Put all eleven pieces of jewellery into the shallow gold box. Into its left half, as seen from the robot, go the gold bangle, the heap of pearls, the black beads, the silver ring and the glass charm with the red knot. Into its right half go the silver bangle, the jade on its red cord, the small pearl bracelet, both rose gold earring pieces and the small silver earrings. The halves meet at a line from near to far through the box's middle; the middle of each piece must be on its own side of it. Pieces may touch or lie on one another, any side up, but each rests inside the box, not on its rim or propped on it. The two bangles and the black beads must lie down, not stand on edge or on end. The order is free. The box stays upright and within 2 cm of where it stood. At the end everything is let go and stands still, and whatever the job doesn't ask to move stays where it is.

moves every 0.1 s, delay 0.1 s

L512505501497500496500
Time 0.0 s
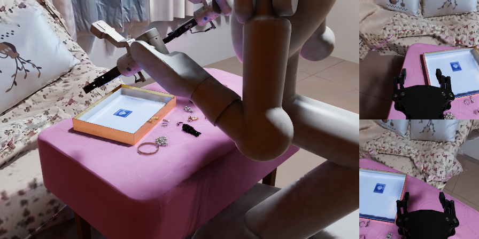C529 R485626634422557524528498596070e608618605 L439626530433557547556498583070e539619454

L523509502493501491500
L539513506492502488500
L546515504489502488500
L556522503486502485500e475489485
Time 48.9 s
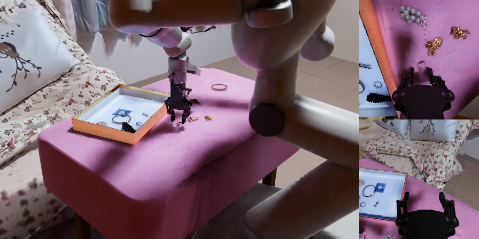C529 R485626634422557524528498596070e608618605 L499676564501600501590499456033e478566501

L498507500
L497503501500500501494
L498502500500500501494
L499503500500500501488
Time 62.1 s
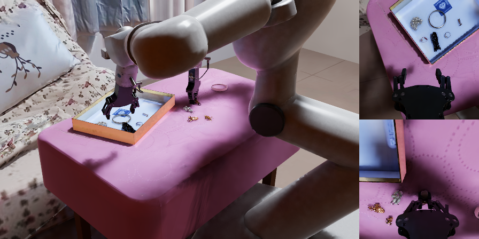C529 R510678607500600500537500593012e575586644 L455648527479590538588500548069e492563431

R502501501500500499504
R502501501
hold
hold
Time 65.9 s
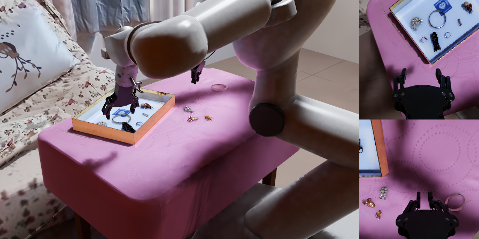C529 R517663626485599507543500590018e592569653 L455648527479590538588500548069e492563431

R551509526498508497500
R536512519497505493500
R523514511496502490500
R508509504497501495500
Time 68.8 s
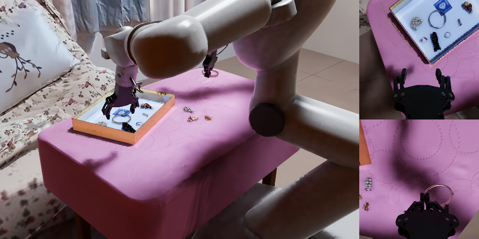C529 R518661628487599504539502592003e594567653 L455648527479590538588500548069e492563431

R434494476498487501500e444524489
R436497474498486500500e442522484
R438499473498486499500
R437497474499487499500
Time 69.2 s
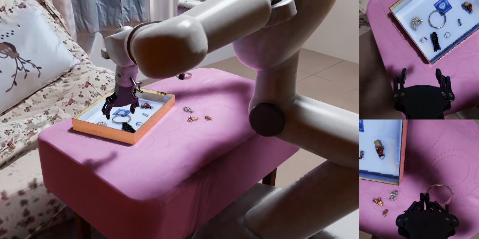C529 R493660617488599498519504598003e571575647 L455648527479590538588500548069e492563431

R436496475499487499500
R438497474499488499500
R438497474500489499500
R441503475500491500500e444489451
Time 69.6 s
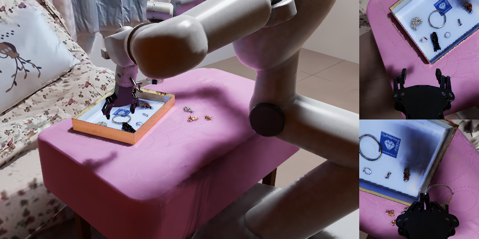C529 R468661607491600496500504600003e547576633 L455648527479590538588500548069e492563431

R445508475500493501500e447483445
R467524490502496501500
R486537497
R500537503
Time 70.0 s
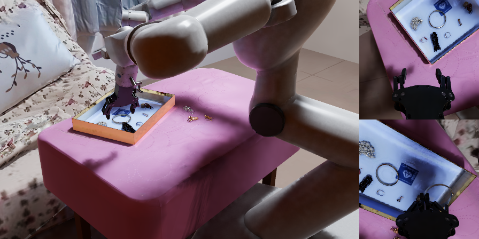C529 R453670601490599494493505600003e532575616 L455648527479590538588500548069e492563431

R502527500
R501513501
R501504501
hold
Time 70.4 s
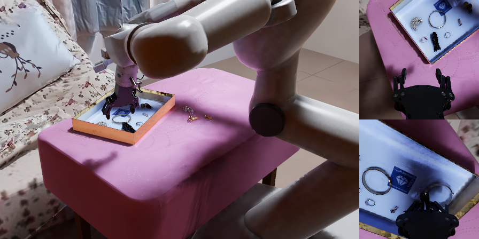C529 R454677601491599495494505600003e530578610 L455648527479590538588500548069e492563431

hold
hold
R500498501500500500515
R500497500500500500515
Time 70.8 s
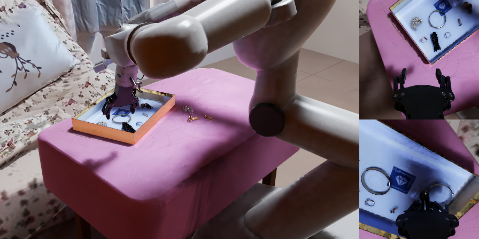C529 R454677601491599495493504600007e531578611 L455648527479590538588500548069e492563431

R503483500500502500511
R506469501500504500500
R525468498500509501521
R544473493500514502521e542501557
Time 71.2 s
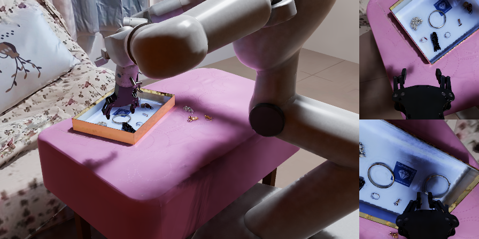C529 R457668600490599497499503600025e537578620 L455648527479590538588500548069e492563431

R564484490500519502514e553505558
R575490494502522502500e557508551
R575498491502522501500e553511536
R567501489501520501500
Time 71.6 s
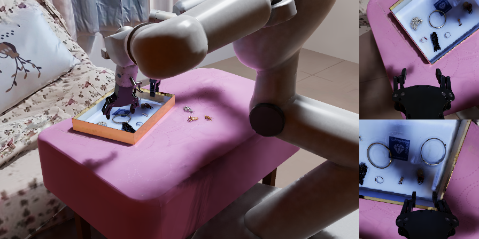C529 R478664597486599502526502597039e552580636 L455648527479590538588500548069e492563431

R558505490500517500500
R553508492500516497500
R537512494498510494500
R523514495495505492500
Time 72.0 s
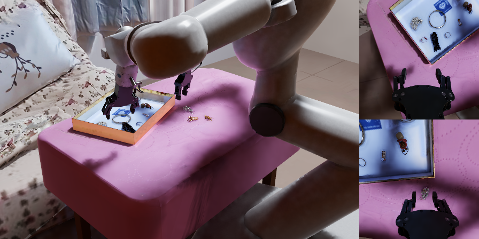C529 R501666593489599506549500587039e565584642 L455648527479590538588500548069e492563431

R510509500497503495500
R502502502e497496501
Re497495501
R498499503
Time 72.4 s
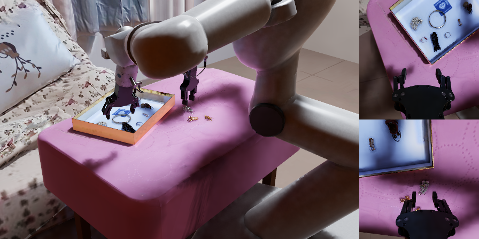C529 R505669592495600502552501585039e566584642 L455648527479590538588500548069e492563431

R499500502
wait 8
R499509501499500497500
R499519501498500495500
R499521499498500496500
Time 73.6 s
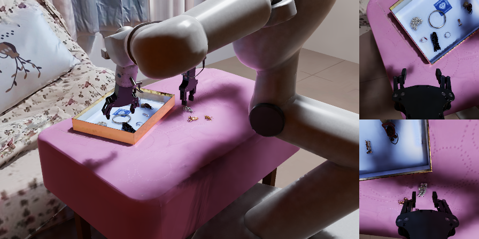C529 R504672594498600502553500585039e565584641 L455648527479590538588500548069e492563431

R501521497498500497500
R502514497
R502508497
R501504497500499500494
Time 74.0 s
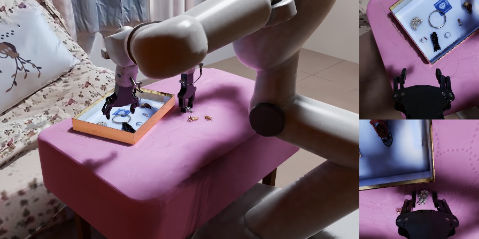C529 R504678594500600500553500585039e564586640 L455648527479590538588500548069e492563431

R501503497500499500494
R502502497500500500488
R502502497499500500488
R502502497499499499488
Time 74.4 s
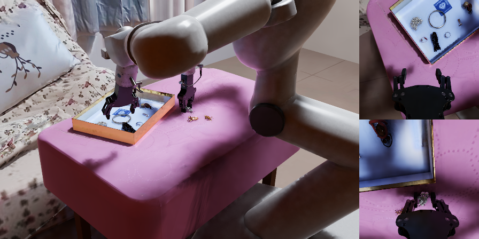C529 R504679593499600500553500585025e564587639 L455648527479590538588500548069e492563431

R502501498500500499488
R501501498500500500489
R501501497500500500490
R502501497500500499494
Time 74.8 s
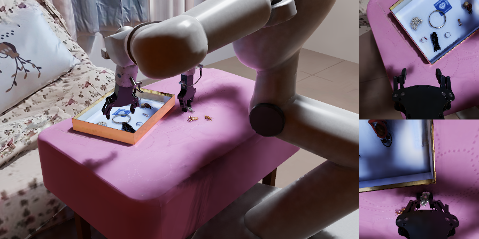C529 R504679594500600501553500585019e564587639 L455648527479590538588500548069e492563431

R502500497499499499494
R501500497499499500494
R501500499500500500504
R501500499
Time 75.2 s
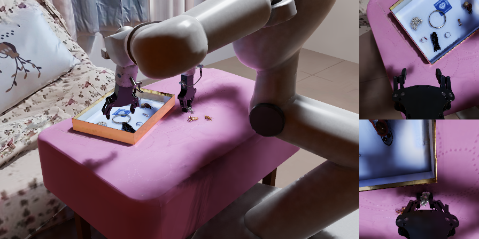C529 R504679593500600500552500585019e564586640 L455648527479590538588500548069e492563431

R500486499500498500500
R499471498499496501500
R473464498502491510500
R451464499506486517500
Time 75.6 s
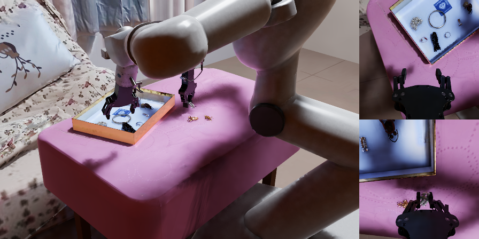C529 R501670594495600502546500589019e561584640 L455648527479590538588500548069e492563431

R439476494501482510500
R434489492497479501500
R430498496498480498500
R431502496498481497500
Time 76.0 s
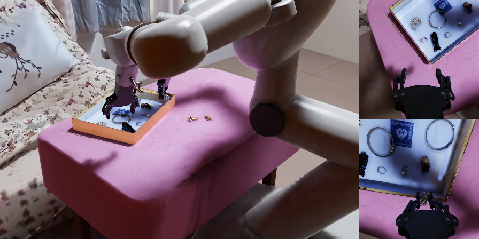C529 R478665592488599499521504598019e551580634 L455648527479590538588500548069e492563431

R445515496499483498500
R457526496500484500500
R480528495500490500500
R493524497501494500500e488500477
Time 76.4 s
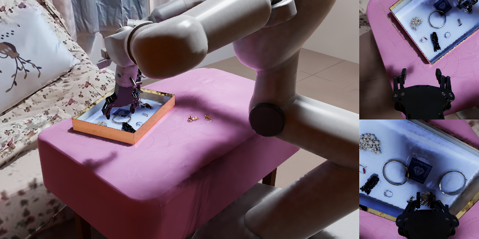C529 R457673591490599494496506600019e534579617 L455648527479590538588500548069e492563431

R499515499
R500504500
R499499499
R499499498
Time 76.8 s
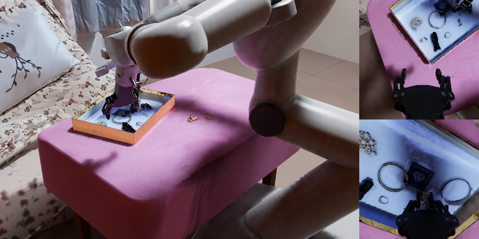C529 R457677591490599495493505600019e532579612 L455648527479590538588500548069e492563431

R499499498
R500500498
R500500497
R500500497
R500500497
R500500497
R500500497
R500500498
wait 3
R500499499500500500520
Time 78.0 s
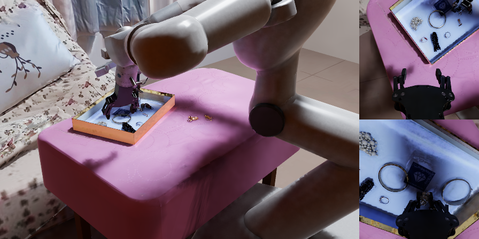C529 R457677591490599495493505600019e532578613 L455648527479590538588500548069e492563431

R500498499500500500520
R504483499500501500514
R508469499500502500500
R526468497499507500495
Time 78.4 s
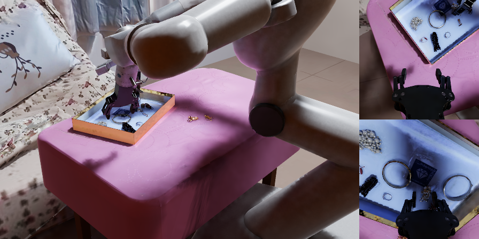C529 R459671590491599495495504600038e536578618 L455648527479590538588500548069e492563431

R545474492499511500495e531495546
R560487489500513501500e538500544
R562495492502514502500
R565501488501515501500
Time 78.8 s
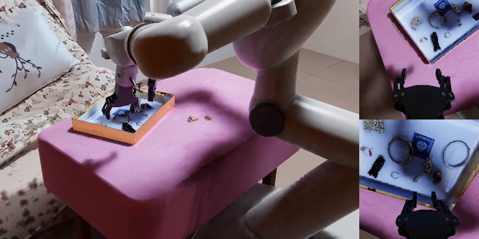C529 R479663586487599498515504599034e547578633 L455648527479590538588500548069e492563431

R564502487501516501500
R565503486501515499500
R565503486501515497500
R560506487498513491500
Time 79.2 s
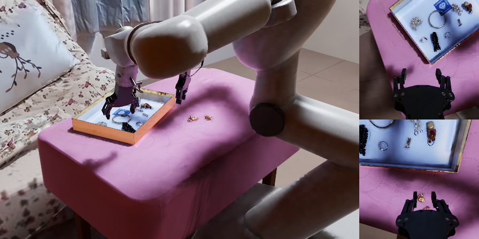C529 R504663580487599504539501592034e560582640 L455648527479590538588500548069e492563431

R556509487494511485500
R537512494497508491500
R521515498500504498500
R513510498
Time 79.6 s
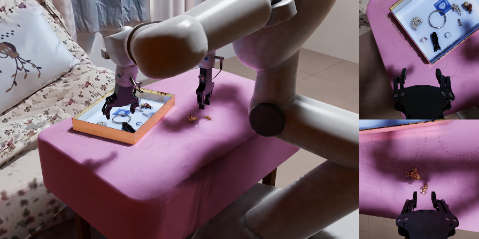C529 R519667577499600500549500587034e564584641 L455648527479590538588500548069e492563431

R506504500e499497501
Re497496501
R499500502
hold
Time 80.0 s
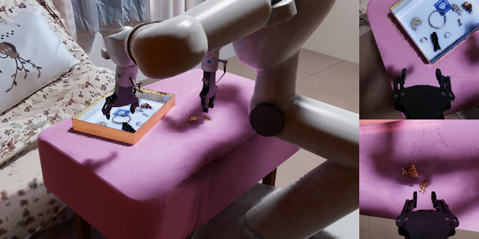C529 R522669576500600500550500587034e565585641 L455648527479590538588500548069e492563431

hold
R500510501
R500519500
R503522499
R503520498
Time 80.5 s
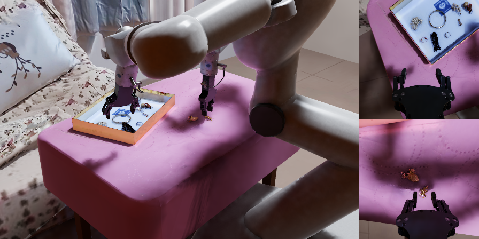C529 R521673577499600500550500587034e565585641 L455648527479590538588500548069e492563431

R503514499
R503508499
R502504499500499499494
R501502499500499499494
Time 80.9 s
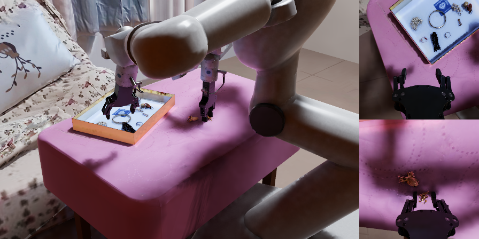C529 R522678577500600500550500587032e565587639 L455648527479590538588500548069e492563431

R501501499500500500488
R501501500500500500488
R502501500500500500488
R502501500500500499489
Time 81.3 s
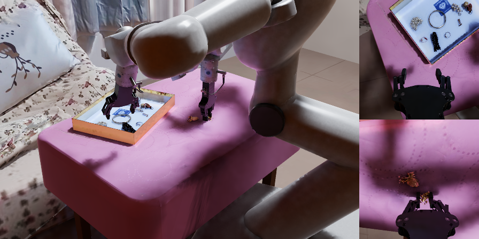C529 R521678577500600500550500587018e564587639 L455648527479590538588500548069e492563431

R502501500500500499491
R501500500500500500492
R501500500500500500495
R501486500500499500495
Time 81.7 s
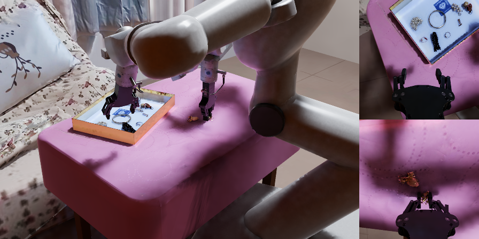C529 R521678576500600500550500587016e564587640 L455648527479590538588500548069e492563431

R500473500500498500504
R481460506501495504500
R466454511503493507500
R449466516504491510500
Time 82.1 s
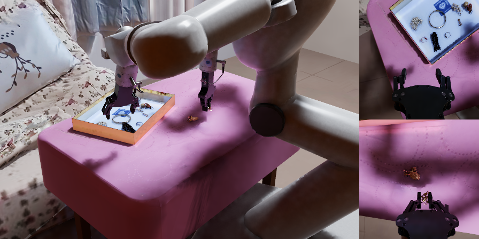C529 R518667578498600501545500589016e563583641 L455648527479590538588500548069e492563431

R439480517504489512500
R436491519503490507500
R437496519501490501500
R440505518500491499500
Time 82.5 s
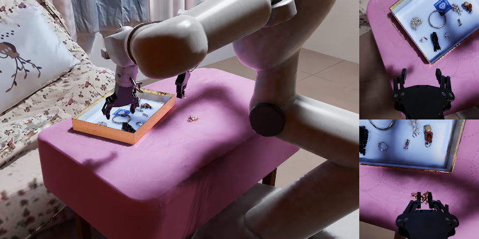C529 R492660585488599504528500596016e554577638 L455648527479590538588500548069e492563431

R444512517500492499500
R468529510499494493500
R490542504497496486500
R501538500498498490500
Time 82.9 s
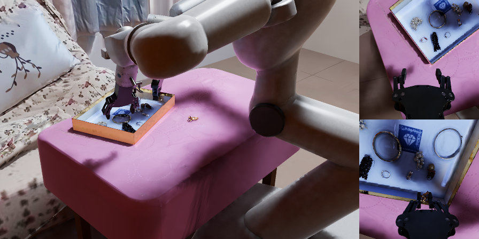C529 R477671590498600500517501598016e544578630 L455648527479590538588500548069e492563431

R501528499e499521484
R502515499e504516493
R504506496
hold
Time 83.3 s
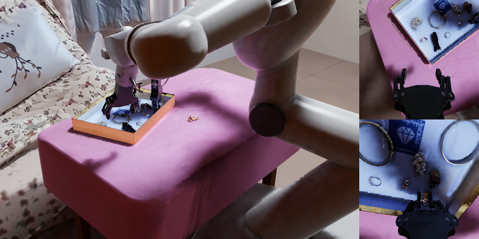C529 R477677590500600500518500598016e542583624 L455648527479590538588500548069e492563431

hold
hold
R501500499500500500521
R501499499500500500521
